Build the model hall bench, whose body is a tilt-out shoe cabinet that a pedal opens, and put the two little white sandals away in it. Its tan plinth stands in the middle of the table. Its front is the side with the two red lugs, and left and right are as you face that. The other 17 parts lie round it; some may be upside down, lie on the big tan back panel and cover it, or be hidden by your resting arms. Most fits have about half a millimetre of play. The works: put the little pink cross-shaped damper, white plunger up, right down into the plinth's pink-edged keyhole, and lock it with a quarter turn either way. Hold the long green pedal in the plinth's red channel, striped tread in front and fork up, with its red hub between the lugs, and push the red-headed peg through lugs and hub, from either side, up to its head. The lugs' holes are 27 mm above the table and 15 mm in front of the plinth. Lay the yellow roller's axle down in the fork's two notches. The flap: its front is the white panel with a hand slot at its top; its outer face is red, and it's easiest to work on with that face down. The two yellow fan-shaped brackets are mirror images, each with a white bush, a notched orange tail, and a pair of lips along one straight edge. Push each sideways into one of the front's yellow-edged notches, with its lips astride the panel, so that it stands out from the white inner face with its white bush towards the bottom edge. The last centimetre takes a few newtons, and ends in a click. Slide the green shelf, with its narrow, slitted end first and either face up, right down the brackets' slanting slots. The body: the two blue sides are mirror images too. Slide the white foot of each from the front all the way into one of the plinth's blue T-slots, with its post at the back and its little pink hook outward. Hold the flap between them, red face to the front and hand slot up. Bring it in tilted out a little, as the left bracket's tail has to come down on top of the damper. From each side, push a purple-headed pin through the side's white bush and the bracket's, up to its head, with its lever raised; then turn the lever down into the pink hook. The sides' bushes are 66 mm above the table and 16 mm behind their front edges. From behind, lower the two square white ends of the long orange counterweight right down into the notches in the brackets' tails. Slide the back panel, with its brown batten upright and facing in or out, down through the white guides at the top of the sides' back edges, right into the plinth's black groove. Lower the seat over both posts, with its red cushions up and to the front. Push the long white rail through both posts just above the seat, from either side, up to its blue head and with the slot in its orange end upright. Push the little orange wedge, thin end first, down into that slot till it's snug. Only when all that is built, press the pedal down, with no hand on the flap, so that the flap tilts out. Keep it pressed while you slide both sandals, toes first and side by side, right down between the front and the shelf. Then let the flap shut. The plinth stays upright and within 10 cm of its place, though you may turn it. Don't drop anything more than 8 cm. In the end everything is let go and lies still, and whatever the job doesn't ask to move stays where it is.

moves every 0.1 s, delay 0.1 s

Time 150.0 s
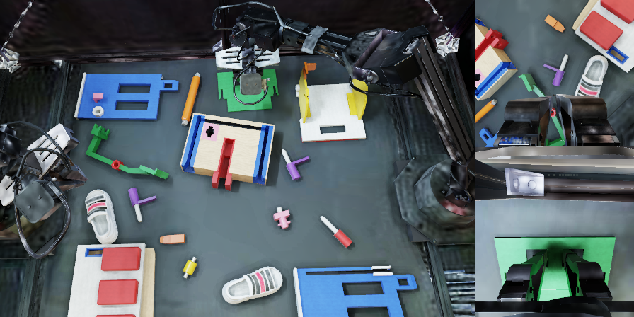C567 R504710394500600501600500506019 L427664308538592502573469561000

R500500499500500500482 L501509500500500505500
L501509500500500505500
L501509500500499505500
L501509500500500505500
L501509500500500505500
L501509500500500505500
L501508500500500505500
L501509500500500505500
L501510500500499505500
L501509500500500505500
L501509500500500505500
L500509500500500506500
L501509500500499505500
L501509500500500505500
L501509500500500505500
L501509500500500505500
L501509500500500505500
L501509500500500505500
L501509500500500505500
L501510500500500505500
L501509500500500505500
L501509500500500505500
L501509500500499505500
L501509500500500505500
L501509500500500505500
L501509501501500505500
R499494502 L501509500500500505500
R497488504500500502490 L500510500500500506500
R499474503501504502490 L501509500500500505500
R500461502501508503490 L501509500500500505500
R507445498501519505490 L501509500500500505500
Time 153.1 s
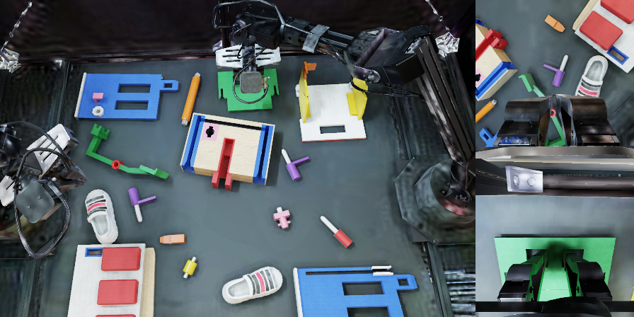C567 R504708393500600500600500505019 L427664308538592502573469561000

R512436493500528506490 L501509500500500505500
R518429490500534507490 L501509500500500505500
R522429488499537508490 L501509500500500505500
R524428486499538510490 L501509500500499505500
R526429484498539510490 L501510500500499505500
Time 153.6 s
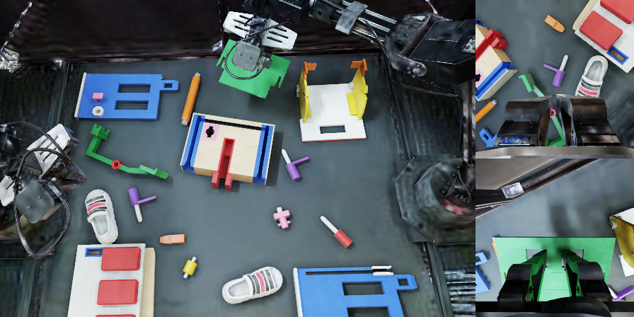C567 R509677387490600501590510458019 L427664308538592501573469561000

R529432480497539511490 L501509501500500505500
R531435478496538511490 L501509500500500505500
R533438476495538512490 L501509500500500505500
R536442474494538512490 L501509500500499505500
R539448470492538512490 L501509501500500505500
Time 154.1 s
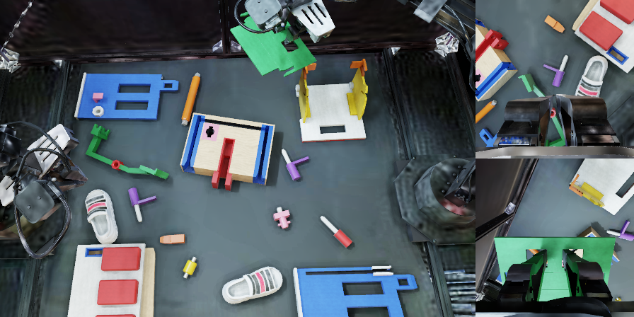C567 R522647376475597506548518414019 L427664308538592501573469561000

R541453467491537512490 L501509500500500505500
R545465463490537511490 L501509501500499505500
R548476461488537510490 L501508500500499505500
R547496464485536506490 L501509500500499505500
R545512467482536503490 L501509500500500505500
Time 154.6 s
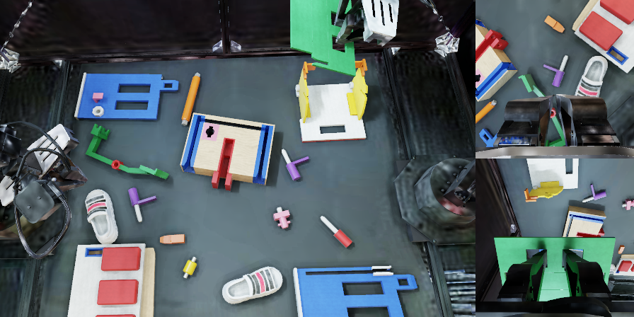C567 R543627358463592510489506401019 L427664308538592501573469561000

R536532475479534497490 L501508500500500505500
R529543482476533493490 L501509500501500505500
R518552492474531488490 L501509500500500505500
R512557498472530486490 L501509500500500505500
R506558504472528484490 L500510500500500505500
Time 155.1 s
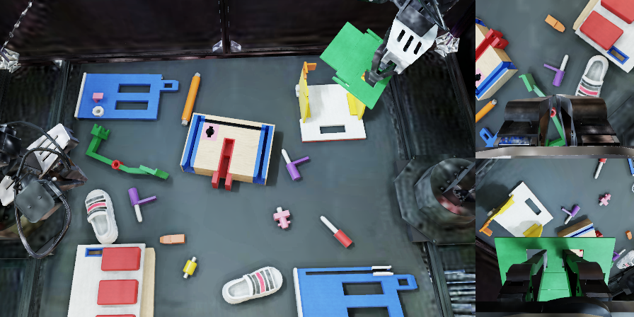C567 R558640347472596497441480422019 L427664308538592502573469561000

R503557507472527482490 L501509500500500505500
R498554512474527481490 L501509500500500505500
R494551514474526481490 L501509500500500505500
R494549515477524481490 L501509500500500505500
R494546515479522481490 L501509500500500505500
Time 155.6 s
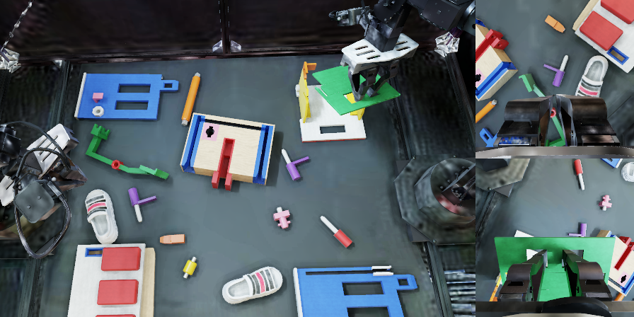C567 R559661349490594468410478462019 L427664308538592502573469561000

R493539514483518484490 L500510500500500506500
R494534513486516486490 L501510500500499506500
R495529512488513488490 L500509500500500506500
R495527512490512489490 L501509500500500505500
R496521510493509492490 L501509500500500505500
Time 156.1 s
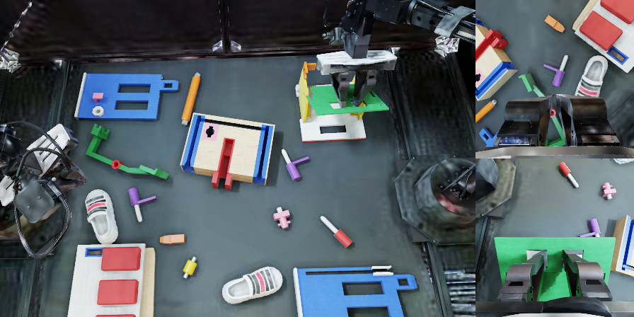C567 R556675352500586449401494490019 L427664308538592501573469561000

R497516509495506494490 L501509500500500505500
R500510505497503496490 L501509500500500505500
R502507502498502497490 L501509500500500505500
R502506502 L501510500500500505500
R502506503 L501509501500500505500
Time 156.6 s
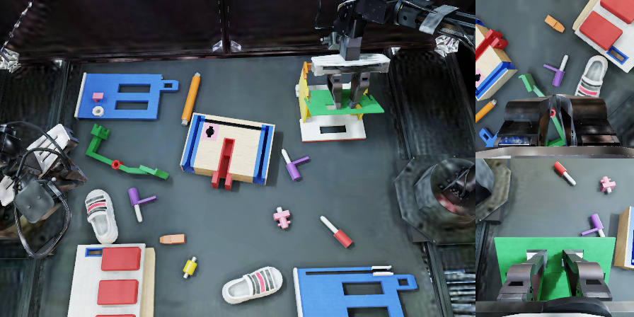C567 R555678353502583445400499495019 L427664308538592501573469561000

R502506503 L501510500500500505500
R502505502 L501509500500499505500
R502505502 L501510500500499506500
R502505503 L501509501500499505500
R502505502 L500510500500499505500
R502505502 L501509500500500505500
R502505502 L501509500500500505500
R501505503 L500510500500500506500
R501505503 L501510501500500506500
R502505502 L501510500500500506500
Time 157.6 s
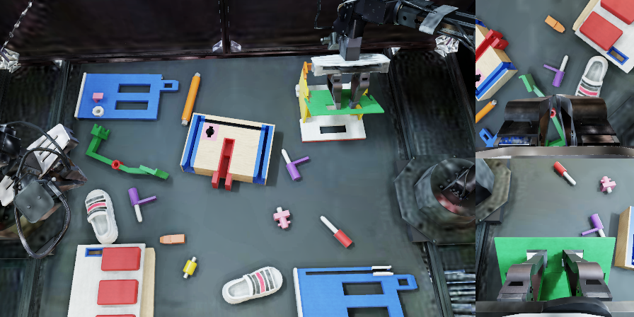C567 R555679353502583445400499496019 L427664308538592501573469561000

R502504502 L501509501500499505500
R502505502 L501509501500499505500
R502505502 L501509501500499505500
R502504503 L501509500501500505500
R502505503 L501509500500499505500
R502505503 L501509500500499505500
R502505502 L500510500500500506500
R502505503 L501509500500500505500
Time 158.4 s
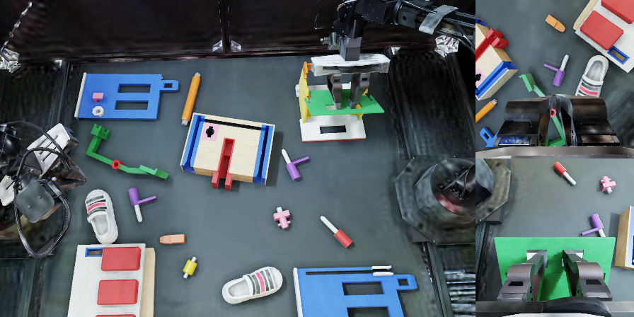C567 R555679353502583445400499496019 L427664308538592502573469561000

R502505503 L501509500500500505500
R502505502 L501509500500500505500
R501505502 L501509500500500505500
R502505502 L501509499500500505500
R501505502 L501509500500500505500
R501506505 L501509500500500505500
R501507508 L501509500500500505500
R501506510 L501509500500500505500
R500505510 L501509500500500505500
R500505508 L501509500500500505500
R500505503 L501509500500500505500
R501505500499500499490 L501509500500500505500
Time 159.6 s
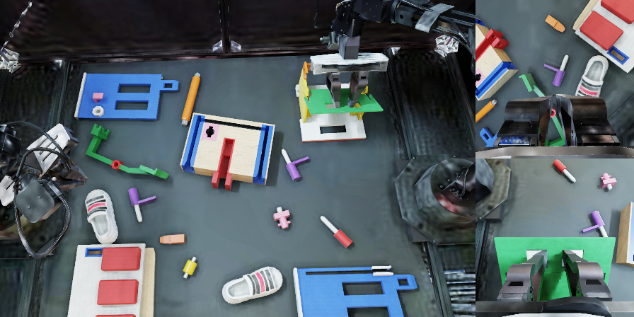C567 R555680355502583444400500496019 L427664308538592502573469561000

R501505500 L501510500500500506500
R501504500 L501509500500500505500
R501504501 L501509500500500505500
R501504500 L501509500500500505500
R501504500 L500509500500500506500
R501504501 L501509500500500505500
R501504500 L501510500500500505500
R501504501 L501509500500500505500
R501504500 L500510500500500506500
R501504500 L501509500500500505500
R501504501 L501509500500500505500
R501504500 L501509500500500505500
R501504501 L501509500500500505500
R501504501 L501509500500500505500
R501504501 L501509500500500505500
R501504501 L500510500500500505500
R501504501 L501509500500500505500
R501504501 L500507501500500504500
R501504500 L500507501500500504500
R501504501 L500507500500499504500
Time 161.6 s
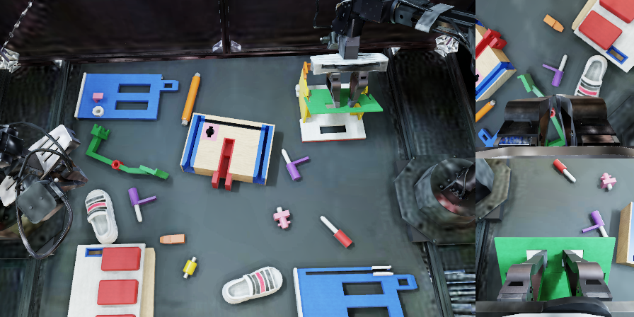C567 R555680355502583444400500496019 L427664308537593501573470561000

R501504500 L501506500500499504500
R501504500 L500507500501500504500
R501504501 L500507500500500504500
R501504501 L500506500500500503500
R501504500 L500507500500500504500
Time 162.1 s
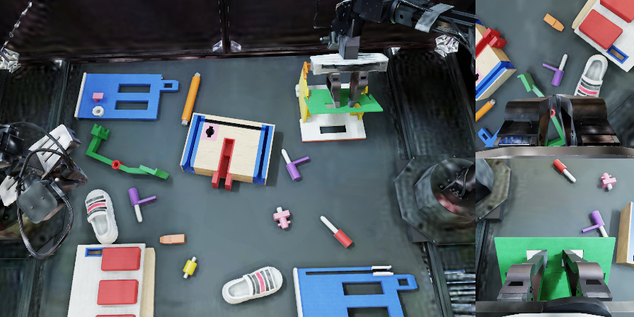C567 R555680355502583444400500496019 L427665308537593502573470561000

R500505502 L500507500500500504500
R499507503498499499490 L500506500500500504500
R499507503 L500507500500500504500
R499506503 L500506500500500503500
R501505501 L500506500500500503500
R502505500499500499490 L500506500500500504500
R501505500 L500506500500500503500
R501504500 L500506500500500503500
R501504500 L500506500500500503500
R501504500 L500506500500500504500
R501504500 L500506500500500504500
R501504500 L500506500500500503500
R501505500 L500506500500500503500
R501504500 L501506500500500503500
R501504500 L500506500500500504500
R501504500 L500506500500500504500
R501504500 L500506500500500503500
R500504500 L500506500500500503500
R501504500 L500506500500500504500
R501504500 L500506500500499503500
R501504500 L500506500500499503500
R501504500 L500506500501500504500
R500503500 L501506500500500504500
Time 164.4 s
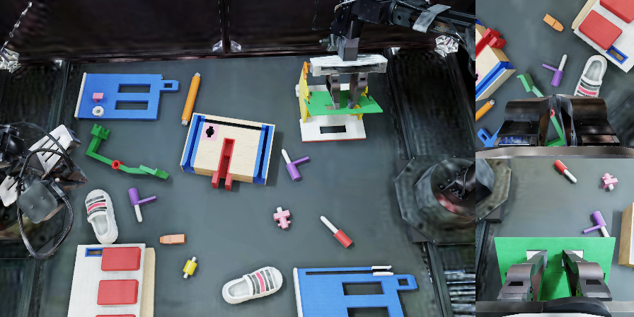C567 R556681355503582443400501496019 L427665308537593501573470561000

R501504500 L500505500500500503500
R501503501 L500505500500500503500
R500503500 L500506500500500503500
R500503501 L500506500500500503500
R500503501 L501506500500500503500
R501503500 L500506500500500504500
R500502501 L500506500500500503500
R500503500 L500506500500500503500
R500503504 L500506500500500503500
R500503506 L500506500500500503500
R499503509501501500490 L500506500500500504500
R499504510 L500505500
R499505512 L500505500
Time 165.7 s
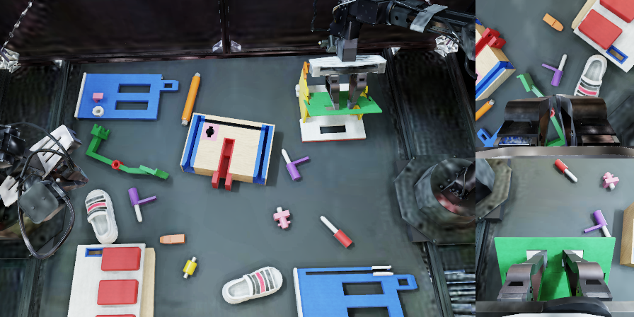C567 R555682355504582443400502496019 L427665308536593501573470561000

R499504511 L500504500
R499504511 L500504500
R499504512 L500504501
R500504510501499500490 L500504500
R500503509 L500504500
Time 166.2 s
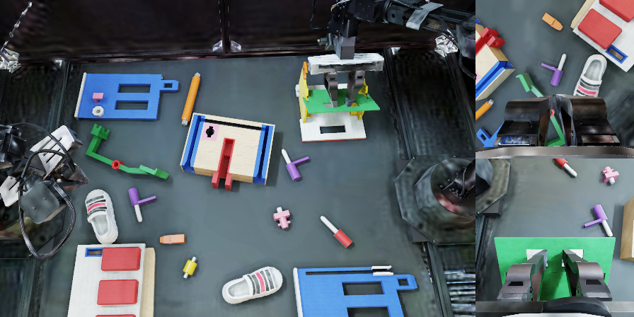C567 R555684358504582443400502496019 L427665308536593501574471561000

R499503508 L500504500
R500502504 L500503500
R500501501 L500504500
L500503500
L500502500
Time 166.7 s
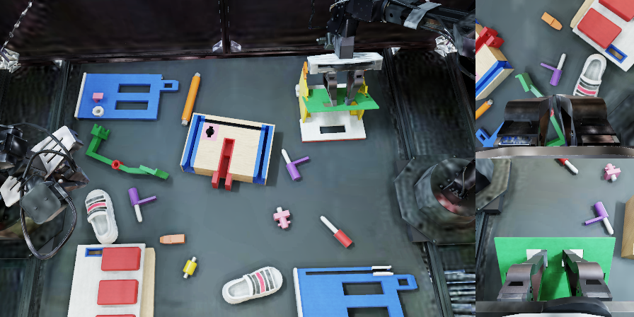C567 R555684359504582443400502496019 L427666308535594501574471561000

L500502500
L500502500
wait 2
L500502500
hold
R500500503
R499500506
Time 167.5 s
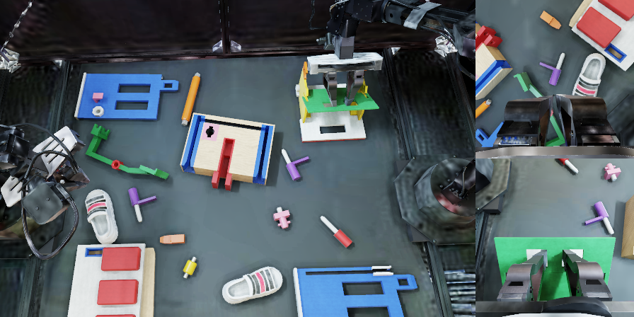C567 R555684359504582443400502495019 L427666308534594501574472561000

R499500507
R499502509
R500505509
R500505509
R500505509
R499506510
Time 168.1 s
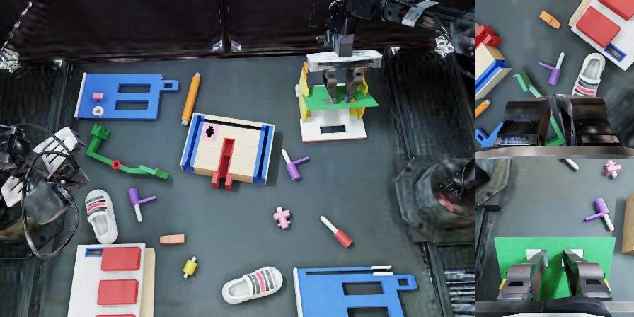C567 R555685361504582443400502495019 L427666308534594501574473561000

R499505508
R499504508
R499503507
R500503502
R500502498
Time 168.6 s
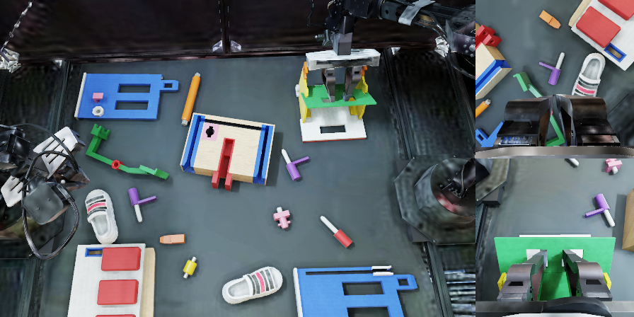C567 R555686363504582443400502495019 L427666308534594501574473561000

R500502499
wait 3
R500501502
R500502505
R500502506
R500503508
R500505510
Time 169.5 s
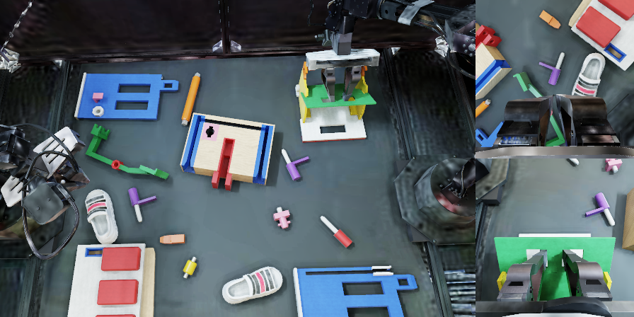C567 R555687363504582444400502495019 L427666308534594501574473561000

R501504509
R500505509
R499505510
R499504509
R500505509
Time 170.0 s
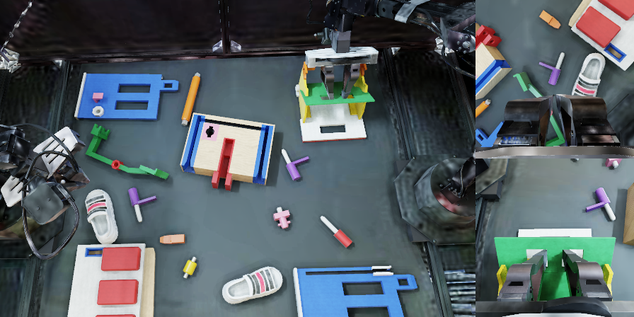C567 R555688366504582443400502495019 L427666308534594501574473561000

R500505510
R499504510
R500505509
R499504510
R500504508
